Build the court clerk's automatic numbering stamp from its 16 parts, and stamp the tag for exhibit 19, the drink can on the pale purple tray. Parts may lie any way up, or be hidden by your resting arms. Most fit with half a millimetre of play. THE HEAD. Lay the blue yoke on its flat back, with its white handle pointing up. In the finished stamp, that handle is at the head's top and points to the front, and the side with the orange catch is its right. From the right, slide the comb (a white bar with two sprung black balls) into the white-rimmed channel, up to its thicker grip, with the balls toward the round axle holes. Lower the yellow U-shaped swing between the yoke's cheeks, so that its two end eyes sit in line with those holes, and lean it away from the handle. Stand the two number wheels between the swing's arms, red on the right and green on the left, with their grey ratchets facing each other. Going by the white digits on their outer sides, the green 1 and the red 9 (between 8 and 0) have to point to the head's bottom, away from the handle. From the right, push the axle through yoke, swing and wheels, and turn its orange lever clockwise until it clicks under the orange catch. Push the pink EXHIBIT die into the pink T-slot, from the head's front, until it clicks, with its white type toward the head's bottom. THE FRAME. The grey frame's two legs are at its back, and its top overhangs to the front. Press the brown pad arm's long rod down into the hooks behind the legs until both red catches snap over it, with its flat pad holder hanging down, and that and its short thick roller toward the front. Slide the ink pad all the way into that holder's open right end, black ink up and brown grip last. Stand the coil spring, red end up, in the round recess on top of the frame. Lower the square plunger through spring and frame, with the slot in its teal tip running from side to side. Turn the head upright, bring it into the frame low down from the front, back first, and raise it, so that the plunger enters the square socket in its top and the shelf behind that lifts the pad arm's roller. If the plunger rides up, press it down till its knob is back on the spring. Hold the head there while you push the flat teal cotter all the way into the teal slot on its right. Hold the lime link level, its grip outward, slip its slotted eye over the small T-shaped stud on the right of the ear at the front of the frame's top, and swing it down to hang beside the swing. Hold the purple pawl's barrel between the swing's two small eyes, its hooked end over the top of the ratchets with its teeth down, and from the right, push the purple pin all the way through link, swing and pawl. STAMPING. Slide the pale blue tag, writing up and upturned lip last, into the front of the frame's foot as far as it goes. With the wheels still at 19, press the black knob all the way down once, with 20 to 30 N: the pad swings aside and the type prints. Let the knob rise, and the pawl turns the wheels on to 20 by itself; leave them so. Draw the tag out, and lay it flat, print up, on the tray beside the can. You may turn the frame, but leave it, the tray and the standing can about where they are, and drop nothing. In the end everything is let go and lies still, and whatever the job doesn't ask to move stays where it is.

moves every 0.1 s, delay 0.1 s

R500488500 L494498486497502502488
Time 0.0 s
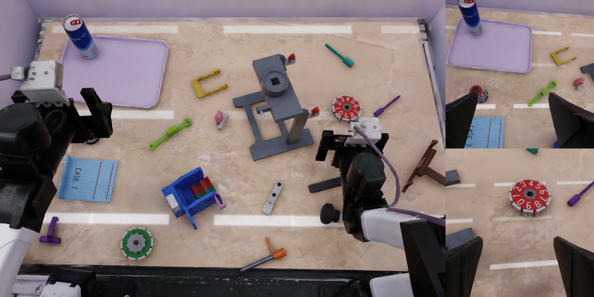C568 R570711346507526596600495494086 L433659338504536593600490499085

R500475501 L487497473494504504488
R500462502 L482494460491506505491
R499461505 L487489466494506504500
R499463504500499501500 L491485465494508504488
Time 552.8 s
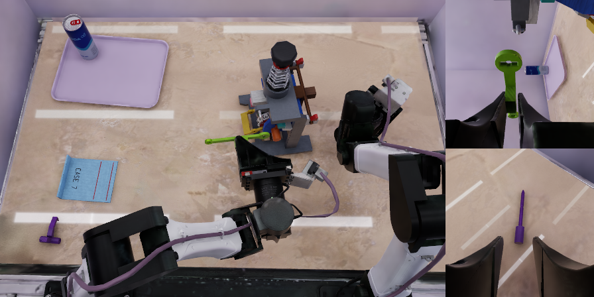C568 R597715365568532566570501428036 L508680328485500599502600501011

L501513511
L503514512
L504515512499501502490
L506516512
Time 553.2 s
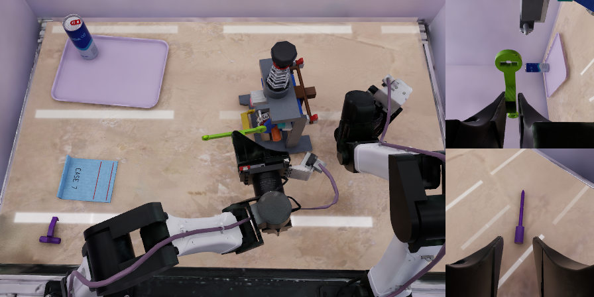C568 R597715365568532566570501428036 L507679331483499598502600501011

L507518512499502503490
L507517510
L507518507
L507518505
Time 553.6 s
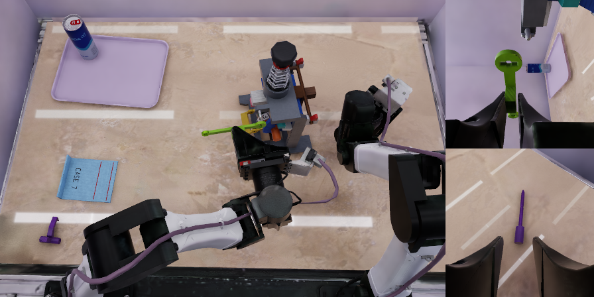C568 R597715365568532566570501428036 L507679333483500598501600501011

L507518504
L507518504
L507518504
L505516504
L503509502
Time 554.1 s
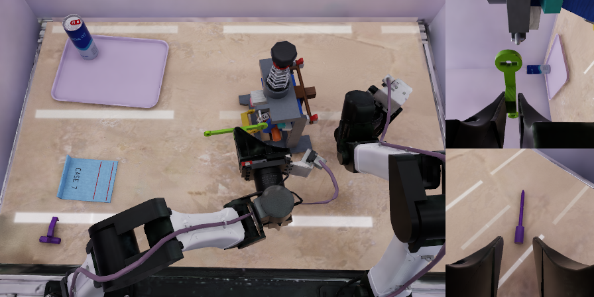C568 R597715365568532566570501428036 L508683333484500599497600499011

L500501501501501497490
L499498500501500496490
L499498500501500497490
L498498500
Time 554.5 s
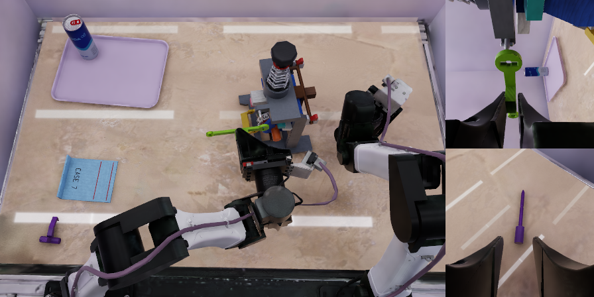C568 R597715365568532566570501428036 L509684334485500599499600500011

L499498500
hold
hold
hold
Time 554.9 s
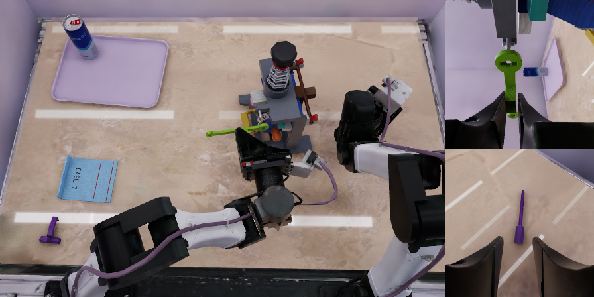C568 R597715365568532566570501428036 L509683334485500599500600500011

L499499502
L499500505
L499500507500500499490
L498499508
L498498508500500501490
L500498506
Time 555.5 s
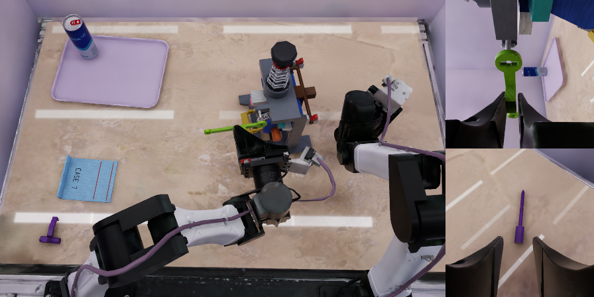C568 R597715365568532566570501428036 L507684336484500599501600500011

L501498504
L503498502
L503498501
L503498500
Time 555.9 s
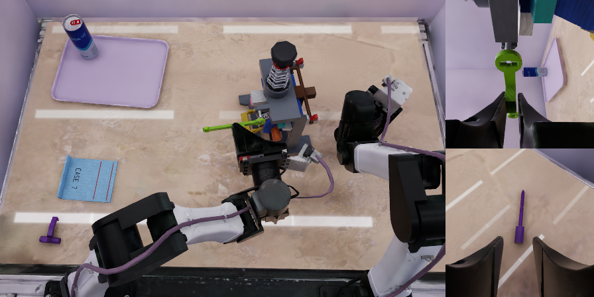C568 R597715365568532566570501428036 L507683337484500599502600501011

L502499500
hold
hold
hold
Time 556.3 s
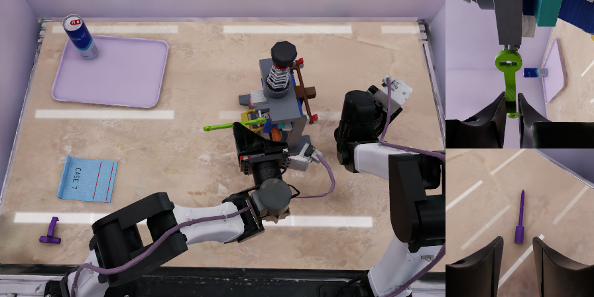C568 R597715365568532566570501428036 L508683337484500599501600501011

hold
hold
hold
hold
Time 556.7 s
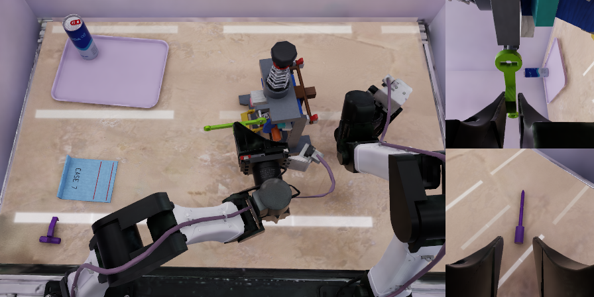C568 R597715365568532566570501428036 L508683337484500599500600500011

L501501503
L501501506499501501490
L501501506
L499502506
L497501506499499500490
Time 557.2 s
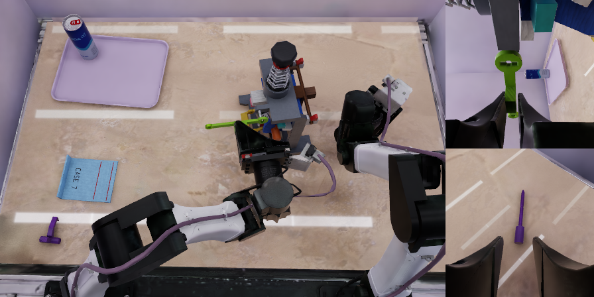C568 R597715365568532566570501428036 L508683338486500599497600499011

L497500505
L498499504
L498499502501499497490
L498499502501499497490
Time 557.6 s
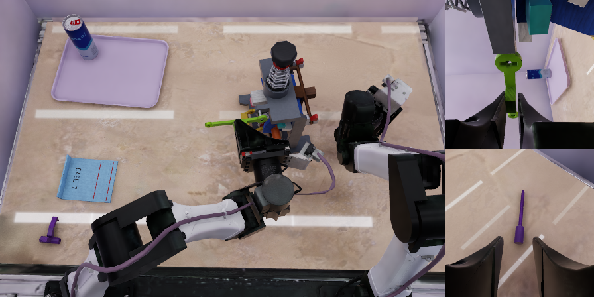C568 R597715365568532566570501428036 L508683339485501599496600499011

L498499502501499497490
L498500502501499497490
L498499502501499497490
L498500502501499497490
L498500502501499497490
L498500502
L498500502
hold
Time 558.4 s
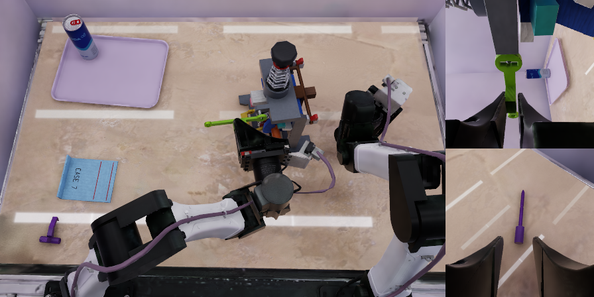C568 R597715365568532566570501428036 L508683340484500599498600499011

hold
L501500498
L501500498
L501499498500500498490
L501498499501500497490
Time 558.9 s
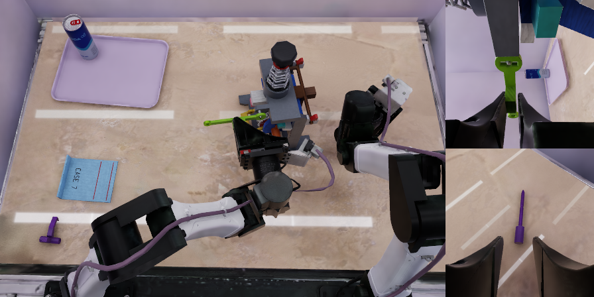C568 R597715365568532566570501428036 L507683340484500599499600499011

L501498501501501496490
L501498503502501496490
L501497505502501497490
L501497507501501497490
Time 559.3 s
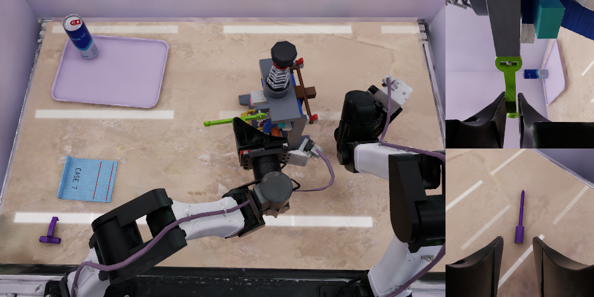C568 R597715365568532566570501428036 L507683340484500599502600500011

L500497509
L499497510500501500490
L499498508500501502490
L500499506499500504490
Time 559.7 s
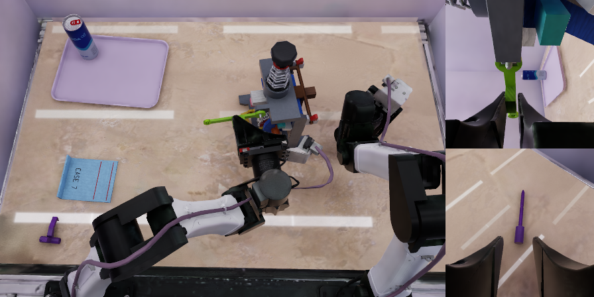C568 R597715365568532566570501428036 L507683342484500599503600501011

L500499503499500503490
L500499502499500503490
L500499501499500504490
L500499501499500504490
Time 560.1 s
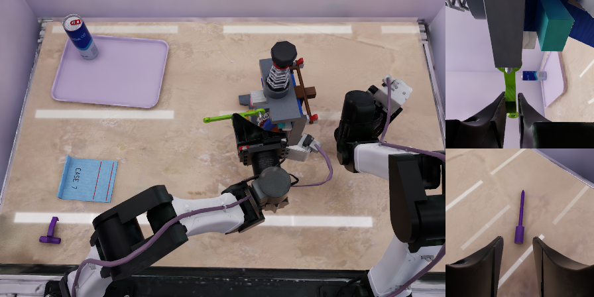C568 R597715365568532566570501428036 L507683342484500599503600501011

L500499501499500504490
L501501502500501497490
L501503502502501489490
L501505502503501484490
L501506501503501481490
L501507501504501479490
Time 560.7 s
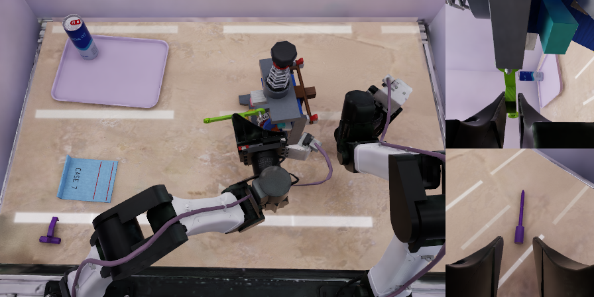C568 R597715365568532566570501428036 L507684343484500599510599502011

L500508501504501479490
L504508499504502478490
L507507497504502478490
L507508496504503478490
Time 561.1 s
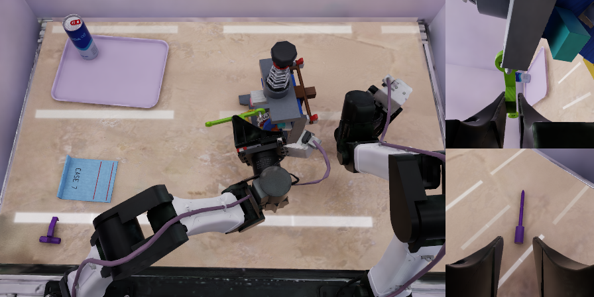C568 R597715365568532566570501428036 L507686343484500599527596504011

L508508495504503478490
L506509496503502479490
L506509496503502481490
L504506498502502486490
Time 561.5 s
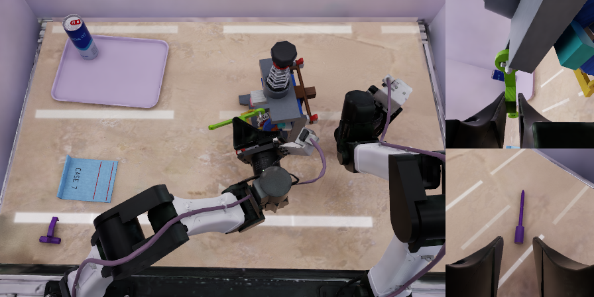C568 R597715365568532566570501428036 L508688343484500599542590507011

L502503500501501492490
L501502501501501496490
hold
L502501499
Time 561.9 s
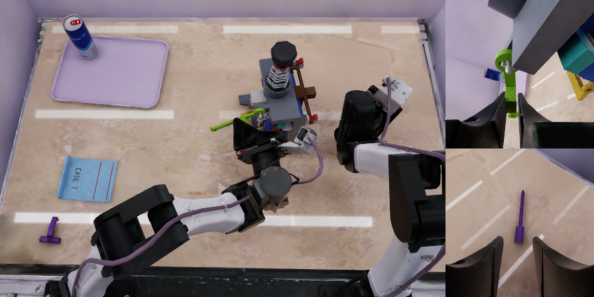C568 R597715365568532566570501428036 L508688343484500599547588507011

L502501499
L502501499
L502501499
L502501499
hold
L501501500500501498514
L501501500500501499507
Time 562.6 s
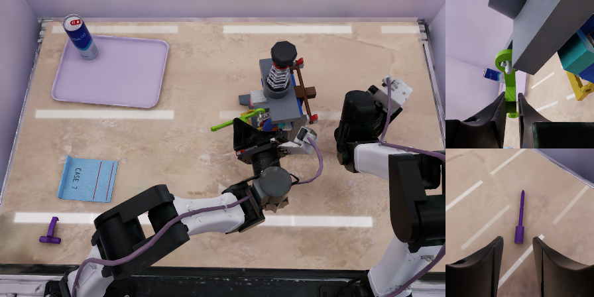C568 R597715365568532566570501428036 L508688343484500599548588507011

L501500500500501499506
L498501499
L497502499
L497502499
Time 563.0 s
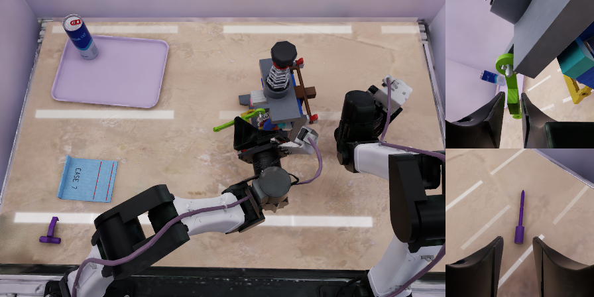C568 R597715365568532566570501428036 L509688343486500599550586507018

L497502498
L499503497499499498500
L501504496500499493500
L502505495501499489500
L504505494501499487500
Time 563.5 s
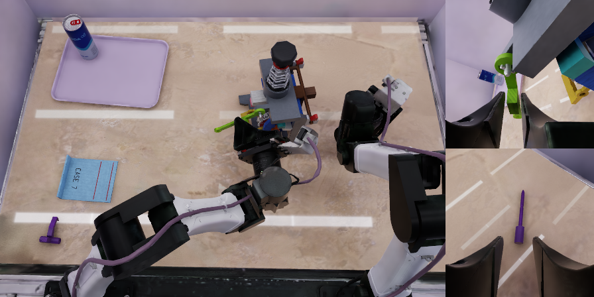C568 R597715365568532566570501428036 L510689343486500599554584507018

L505506495502499483500
L506507495502499479500
L507507496503499476500
L508508497503500474500
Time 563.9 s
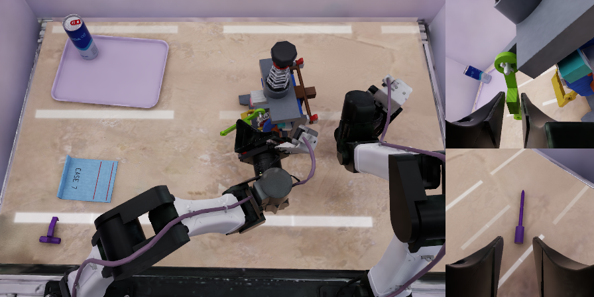C568 R597715365568532566570501428036 L511690343486500599569572509018

L510507498503500473500
L511507498504500472500
L511506498504500472500
L512505498504500472500
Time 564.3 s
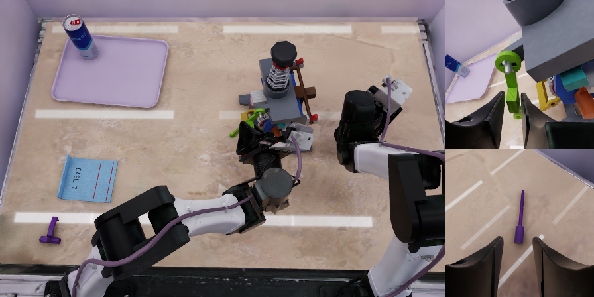C568 R597715365568532566570501428036 L513692343487501599585552511018

L513504499504500471500
L514503499505500471500
L513503501504500471500
L512503502504499472500
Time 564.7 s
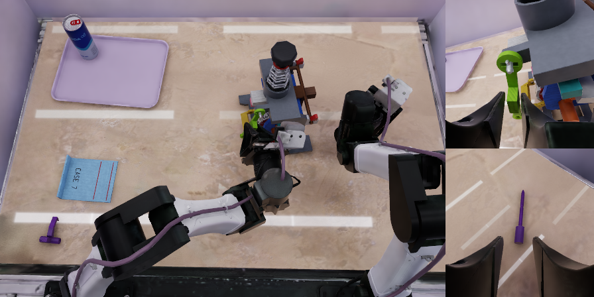C568 R597715365568532566570501428036 L515693343487500599595528513018

L510504503504499474500
L509505504503499476500
L507505503502499483500
L505504503501499490500
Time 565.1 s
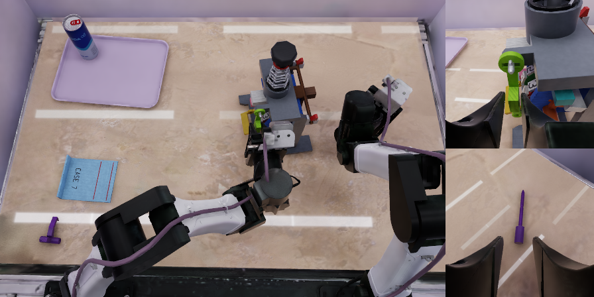C568 R597715365568532566570501428036 L517693343487501599599504513018

L504504502500499496500
L503504502
L502504502
L502504501
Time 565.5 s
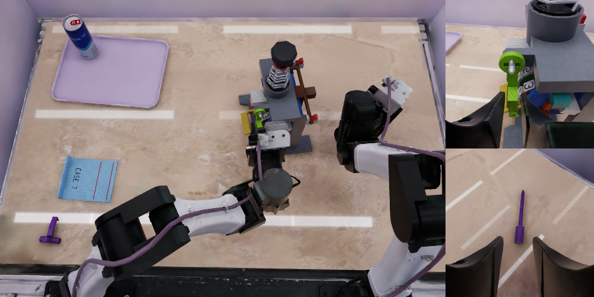C568 R597715365568532566570501428036 L518693343487501599599499513018

L502503501
L501502501
hold
hold
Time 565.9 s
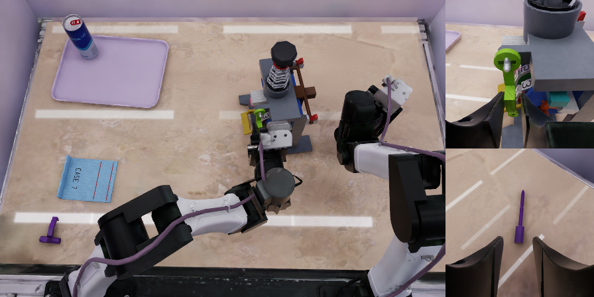C568 R597715365568532566570501428036 L519694344487501599599500513018

hold
L501500500
L501500500500501500510
L501500500500501500510
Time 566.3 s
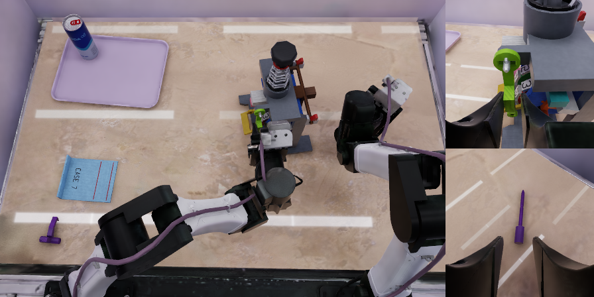C568 R597715365568532566570501428036 L519694344486501599599500514020

L500500500500500500508
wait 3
L498500498
L496500496500499499500
L494500492500498499500
L493500488500497499500
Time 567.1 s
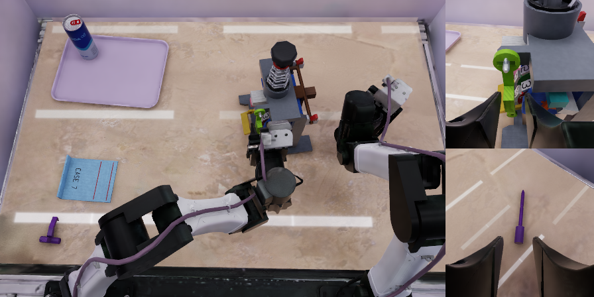C568 R597715365568532566570501428036 L518694344486501599599500514027

L494500482
L496500478
L497498480
L499495484
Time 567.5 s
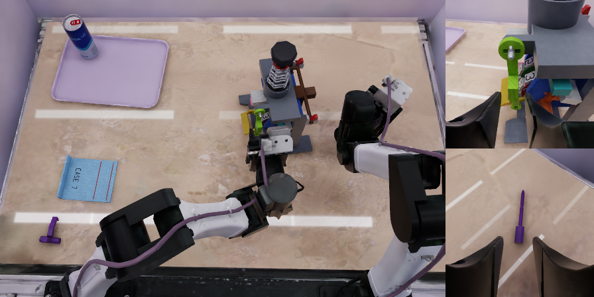C568 R597715365568532566570501428036 L518696340484502599599502516027

L500493488501501498500
L501493488
L502493487
L503494486501502499500
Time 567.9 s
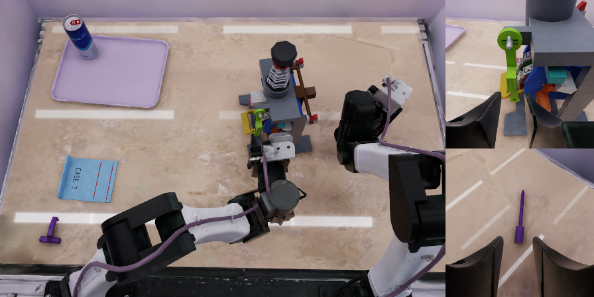C568 R597715365568532566570501428036 L519696337484502599599501516027

L502494487
L500494490
L498495493
L497496495
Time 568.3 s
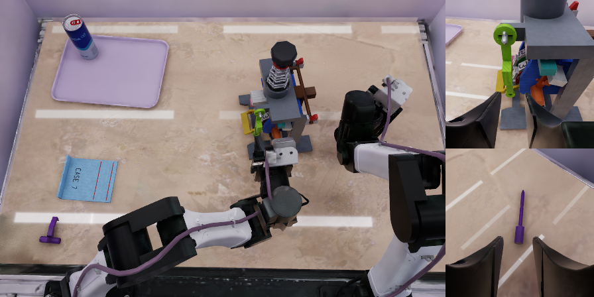C568 R597715365568532566570501428036 L521695335485501599599499515027

L497496495
L497496495
L497496495
L497496496
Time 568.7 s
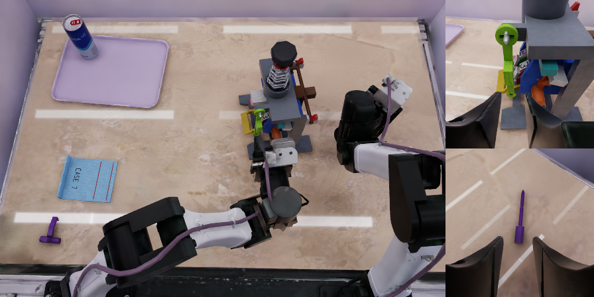C568 R597715365568532566570501428036 L520695335485501599599500515027

L498495497
L499493498
L499492499
L499494500
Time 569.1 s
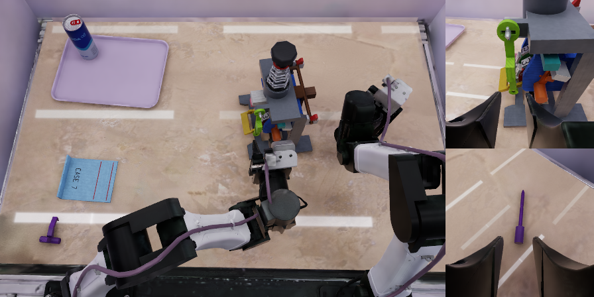C568 R597715365568532566570501428036 L520695334485501599599501515027

L500497500
hold
L500502500
L500503500
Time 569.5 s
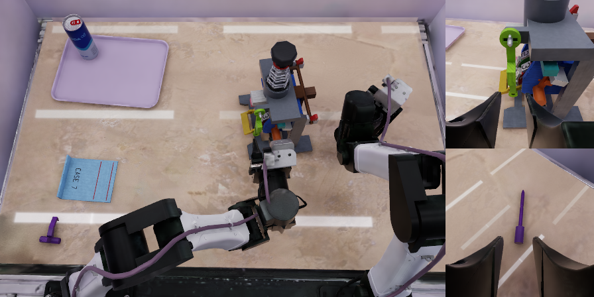C568 R597715365568532566570501428036 L520694334485501599599499515027

L500502500
L500502500
L500502500
L500502500
L500502500
L500502500
L500502500
L491504497498500505500
L483506493496498509500
L475507490494497513500
L474501489494496513500
L468499486493496514500
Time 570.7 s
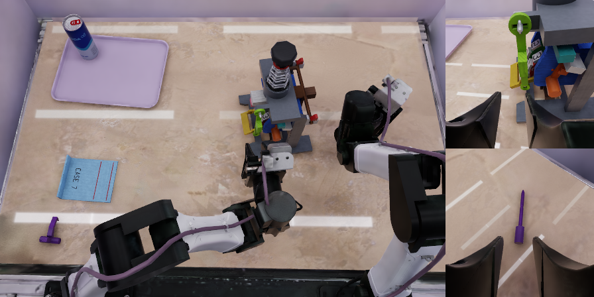C568 R597715365568532566570501428036 L514697332484504599598513516027

L462501483491496517500
L469503486492497514500
L469502487489497512500
L467503489486497512500
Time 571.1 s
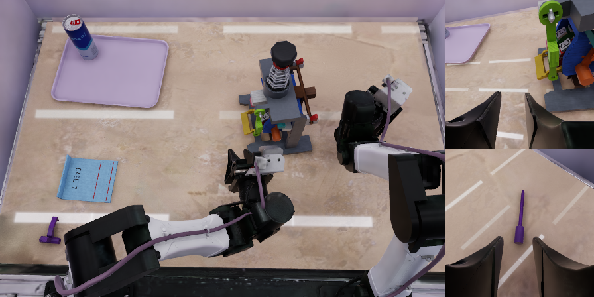C568 R597715365568532566570501428036 L505695328481509598595527516027

L459505485483496514500
L456503484483495513500
L461503485485494511500
L460507486486494511500
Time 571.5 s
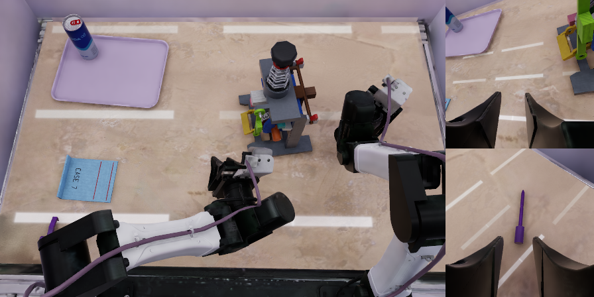C568 R597715365568532566570501428036 L494697323477520595590542513027

L461508487487494510500
L461507486487494509500
L461504486488494508500
L458503484486494509500
